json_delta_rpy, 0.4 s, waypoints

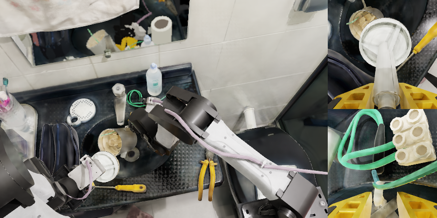R 424 69 -2, 73 22 -65, -18 -85 -49, 25. L 199 244 157, 42 -33 -84, -83 -51 -22, 23. Camera -39 69 1027, 42 -8 -90, -20 -98 0

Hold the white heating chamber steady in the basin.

{"right": {"position": {"x": 5.8, "y": 7.3, "z": -7.8}, "rotation": {"roll": 1.0, "pitch": 0.4, "yaw": 0.9}, "grip": 0.26}, "left": {"position": {"x": 0.0, "y": -0.3, "z": 0.1}, "rotation": {"roll": -0.1, "pitch": 0.0, "yaw": 0.0}, "grip": 0.00}}
